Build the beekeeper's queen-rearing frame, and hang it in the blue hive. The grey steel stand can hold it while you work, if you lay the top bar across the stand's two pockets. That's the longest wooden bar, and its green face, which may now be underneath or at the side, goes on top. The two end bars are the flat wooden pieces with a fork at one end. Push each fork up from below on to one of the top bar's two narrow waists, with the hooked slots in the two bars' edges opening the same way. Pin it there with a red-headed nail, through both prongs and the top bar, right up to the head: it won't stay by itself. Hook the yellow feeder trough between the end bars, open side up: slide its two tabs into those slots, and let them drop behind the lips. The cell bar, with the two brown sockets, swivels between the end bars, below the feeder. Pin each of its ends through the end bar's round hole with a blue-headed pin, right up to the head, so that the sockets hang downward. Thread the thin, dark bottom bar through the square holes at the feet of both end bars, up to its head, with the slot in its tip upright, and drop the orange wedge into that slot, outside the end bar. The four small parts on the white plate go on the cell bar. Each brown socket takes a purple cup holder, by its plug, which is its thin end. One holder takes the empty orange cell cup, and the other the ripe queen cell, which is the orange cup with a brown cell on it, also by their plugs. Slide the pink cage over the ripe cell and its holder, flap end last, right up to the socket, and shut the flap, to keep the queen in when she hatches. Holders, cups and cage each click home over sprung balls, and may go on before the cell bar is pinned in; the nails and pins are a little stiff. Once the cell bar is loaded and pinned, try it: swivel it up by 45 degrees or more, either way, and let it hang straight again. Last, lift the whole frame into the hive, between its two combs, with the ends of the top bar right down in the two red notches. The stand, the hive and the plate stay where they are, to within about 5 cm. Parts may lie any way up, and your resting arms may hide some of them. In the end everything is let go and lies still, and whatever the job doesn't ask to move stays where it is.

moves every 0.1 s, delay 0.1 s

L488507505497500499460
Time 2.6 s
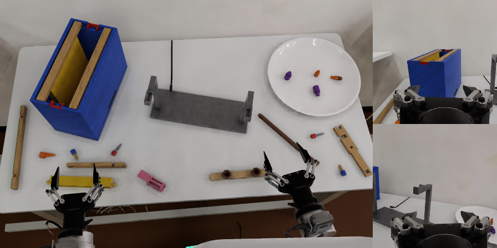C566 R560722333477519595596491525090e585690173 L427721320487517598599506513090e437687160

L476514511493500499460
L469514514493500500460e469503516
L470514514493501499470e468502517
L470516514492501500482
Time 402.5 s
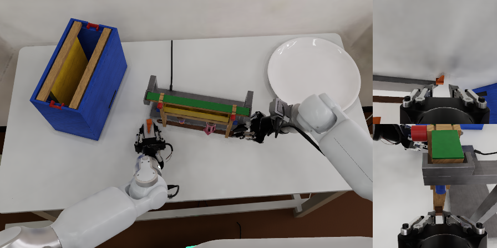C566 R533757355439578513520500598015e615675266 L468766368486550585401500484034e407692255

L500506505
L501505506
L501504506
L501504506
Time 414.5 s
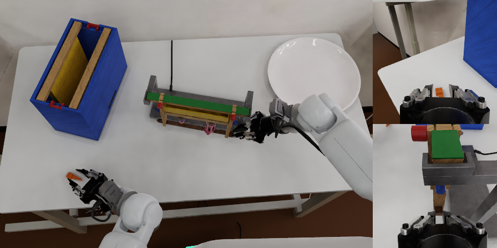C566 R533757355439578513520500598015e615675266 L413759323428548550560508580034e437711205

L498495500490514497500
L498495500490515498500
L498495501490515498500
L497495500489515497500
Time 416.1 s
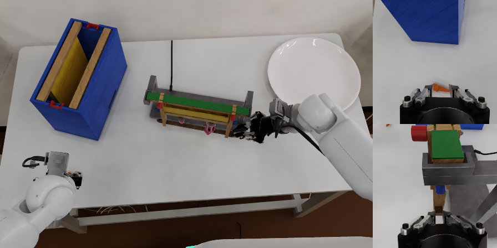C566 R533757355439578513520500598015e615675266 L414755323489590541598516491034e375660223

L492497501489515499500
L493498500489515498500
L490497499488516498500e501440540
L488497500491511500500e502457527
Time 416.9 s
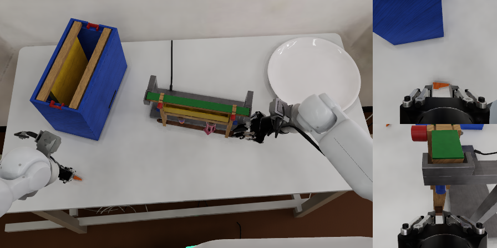C566 R533757355439578513520500598015e615675266 L412754323502597524592508462034e370631243

hold
hold
L499499500497507499500
L498499500494514497500
L493498504496517498500
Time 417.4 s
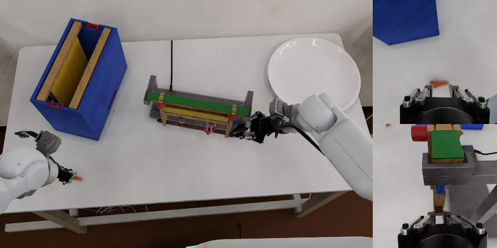C566 R533757355439578513520500598015e615675266 L413754322506598520589504455034e371628244

L491500504498517498500
L494502502499518498500e503486508
L494501503500518498500e504486510
L493501502500518498500
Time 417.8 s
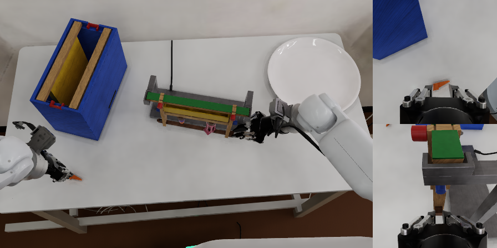C566 R533757355439578513520500598015e615675266 L412754324515598515573499432034e372623247

L493502502501518497500
L494502502501518497500
L493501502500517497500
L493501504500518497500
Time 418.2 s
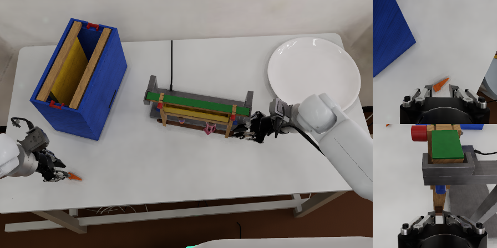C566 R533757355439578513520500598015e615675266 L411755324524597510552496415034e373621250

L493501504501518498500
L493502503501518498500
L494503501500518497500
L493503502500518497500
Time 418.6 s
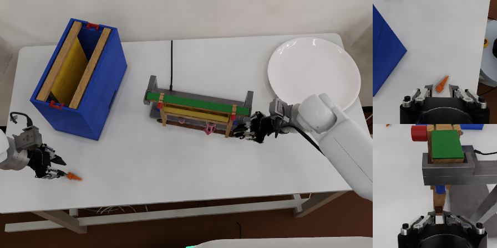C566 R533757355439578513520500598015e615675266 L410754325531595504526496404034e375620255

L492503502501518498500
L492503502501518498500
L494503502500518497500
L493503503500518497500e507511513
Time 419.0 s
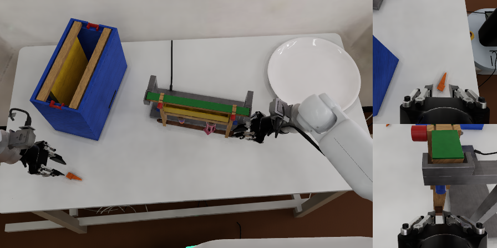C566 R533757355439578513520500598015e615675266 L409755325536593496498496400034e377622261

L493503503501518498500e506512512
L494503504501517497500
L496502503500518497500
L494502504501518498500
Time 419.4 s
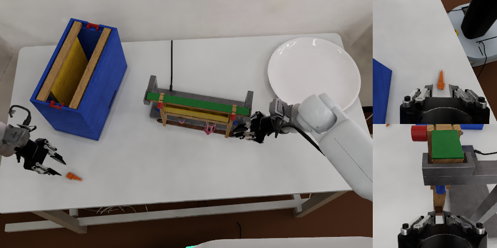C566 R533757355439578513520500598015e615675266 L407756325538591486471498404034e380626267

L494502504501518497500
L495502502500510498500e504512505
L496502502e499508498
hold
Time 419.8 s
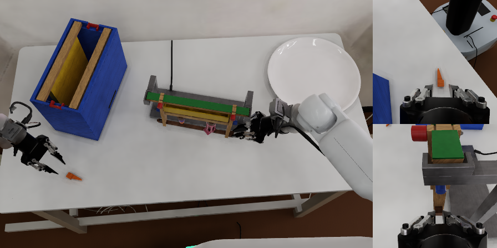C566 R533757355439578513520500598015e615675266 L406756326538590479453500412034e384629272

hold
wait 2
L501511498
L502519497501499501500
L504519496
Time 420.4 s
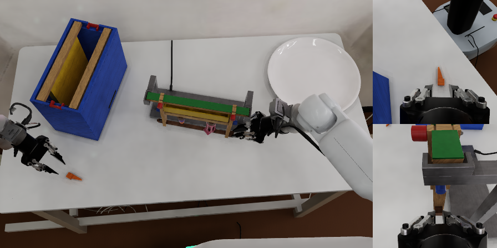C566 R533757355439578513520500598015e615675266 L406759326538591480454500411034e383631271

L505514496
L505513497e500514498
L503511498e499515496
L504508500
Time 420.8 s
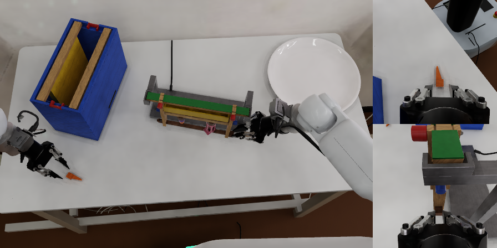C566 R533757355439578513520500598015e615675266 L407765324537591480454500411034e384635272

L501505500
L502505500
L504506500
L504507499
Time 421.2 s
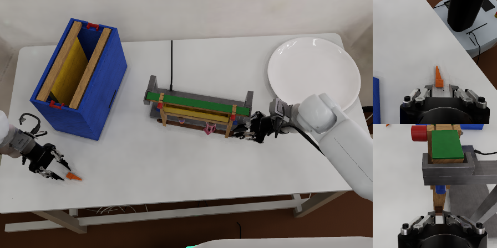C566 R533757355439578513520500598015e615675266 L408767324537591481454500411034e384637271

L504507499e499510497
L503504500e499508496
L502501501
hold
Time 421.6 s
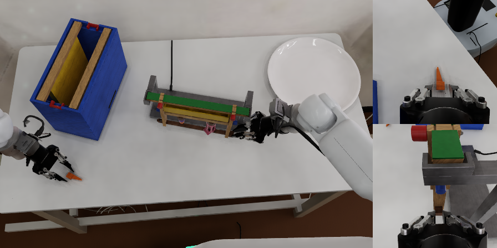C566 R533757355439578513520500598015e615675266 L409769324537591481454500411034e384640270

hold
hold
L501500500500500499466
L501500500500499499466
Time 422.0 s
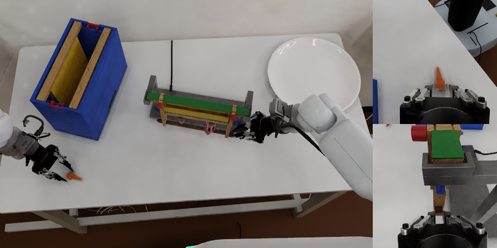C566 R533757355439578513520500598015e615675266 L409769324537591481454500411029e384640270

L500500500500499500478
L501500500500500500485
L501500500500500500485
L500500500500500500485
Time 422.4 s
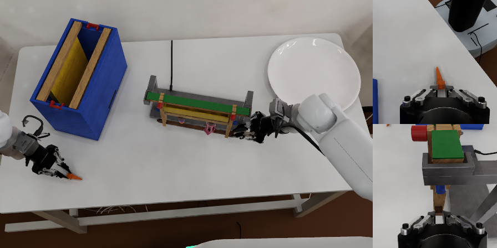C566 R533757355439578513520500598015e615675266 L409769324538591481455500411017e384640270

L500499500
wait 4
L500485500
L501470500
L511473505507504502490
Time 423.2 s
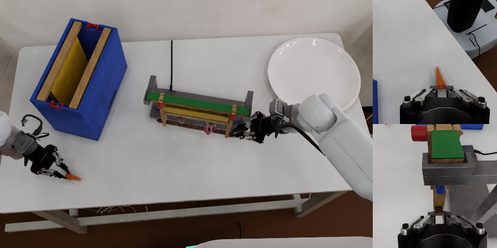C566 R533757355439578513520500598015e615675266 L408766323537591480455499411017e382638269

L521484507513509505490
L531489504514511505490e487491479
L531491504514511504490e489495480
L531492504514510504490
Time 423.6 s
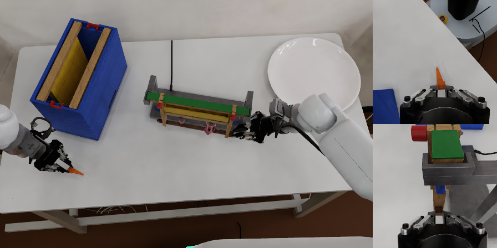C566 R533757355439578513520500598015e615675266 L413760327527596493444509417017e377631261

L529493503514510505490
L530492504514510505490
L529493504514510505490
L528494503514511505490
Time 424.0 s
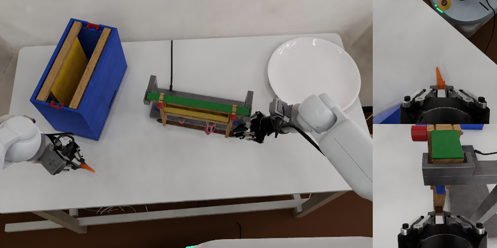C566 R533757355439578513520500598015e615675266 L423757330517598511432519429017e375630256

L527495502514510505490
L527495502513510505490
L528495502513510506490
L527496501513510506490
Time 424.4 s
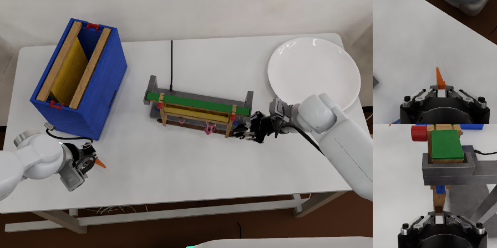C566 R533757355439578513520500598015e615675266 L431754334509595530421525444017e375630255

L529496500513511505490e501509502
L527496501513510505490e502511503
L527496501513510505490
L527496502513510506490
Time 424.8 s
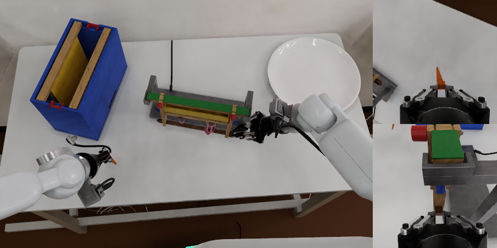C566 R533757355439578513520500598015e615675266 L441752336506588548411527462016e375633257

L525498500513510506490
L526498500513510506490
L524498500513510507490
L525498501513510506490
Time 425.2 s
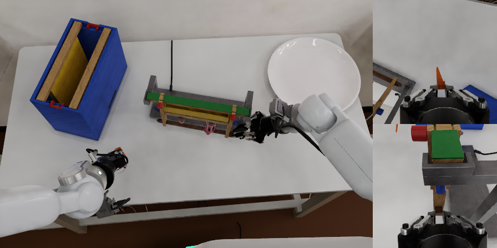C566 R533757355439578513520500598015e615675266 L450749339505576565405523481016e379636262

L524499501512510506490e509518511
L523499501512510507490e509521508
L523497503513509506490
L521498503512508505490
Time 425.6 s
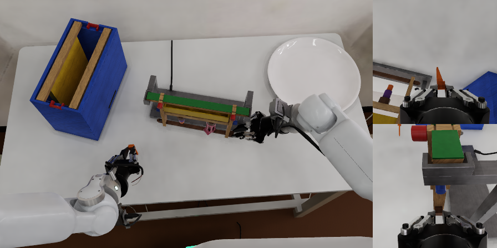C566 R533757355439578513520500598015e615675266 L460747341508562578401515499016e382642268

L516501502510507505490
L512501501508505505490e503521496
L506502500504503503490e497519488
L503502501503501501490
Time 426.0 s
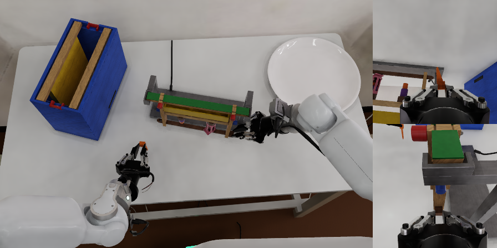C566 R533757355439578513520500598015e615675266 L467746342512551585401507510016e386648271

L505499504505502502490
L508500502504503502490
L507501501504503502490e499513493
L506501501504503503490e498515490
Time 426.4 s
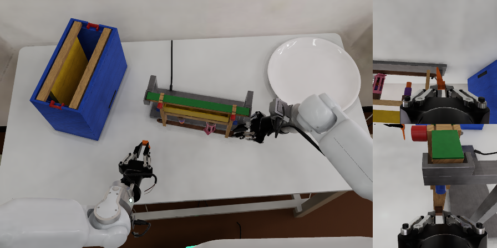C566 R533757355439578513520500598015e615675266 L470744344514546588401504514016e386652270

L503502501504502502490
L502500502503501501490
L500502500
Le499503497
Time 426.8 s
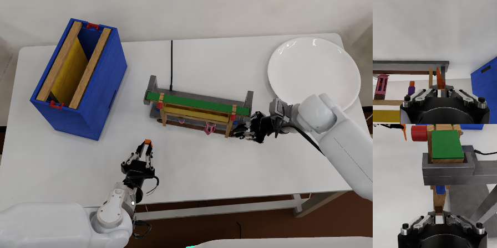C566 R533757355439578513520500598015e615675266 L471744344516542589401500517016e386656267

hold
hold
hold
hold
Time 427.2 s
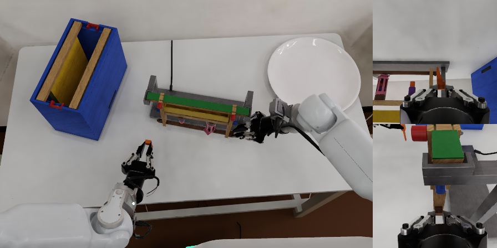C566 R533757355439578513520500598015e615675266 L471744344516542589401500517016e386656267

L503501510
L505500520500500501490
L506497526
L506496527500500501490e504505503
L505497526e504506502
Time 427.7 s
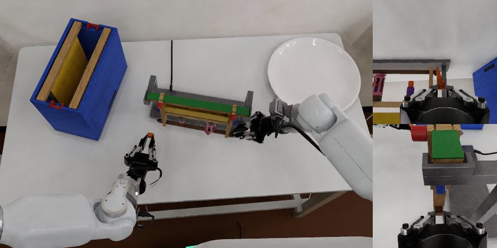C566 R533757355439578513520500598016e615675266 L473745351515543589402499517016e388657270

L504497525501500501490
L503499515
L502499514
L503500514
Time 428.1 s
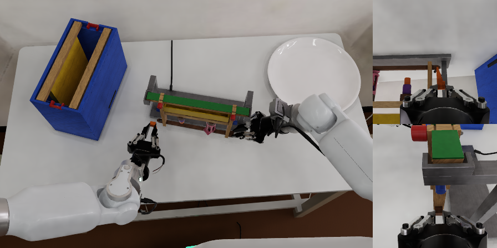C566 R533757355439578513520500598016e615675266 L474745359515543589402498518016e390658271

L503498515
L503498511500500501490
L502499509
L503499508
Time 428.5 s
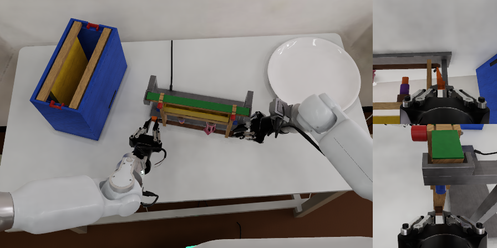C566 R533757355439578513520500598016e615675266 L475745363515543589402497518016e392658273

L502500508
L503501508
L502501508
L501500506
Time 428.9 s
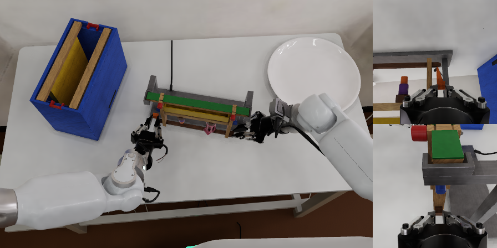C566 R533757355439578513520500598016e615675266 L476745366515543589402497518016e393658275

L501500503
hold
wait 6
L501500500
L503500500
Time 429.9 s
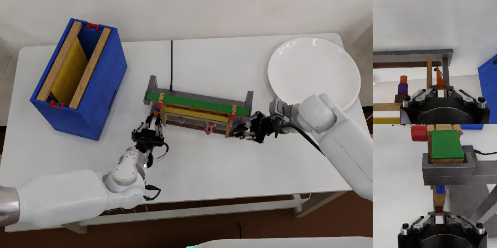C566 R533757355439578513520500598016e615675266 L476745367515543589402497518016e394659275

L503501499
L502502499
L500503499
L500503500
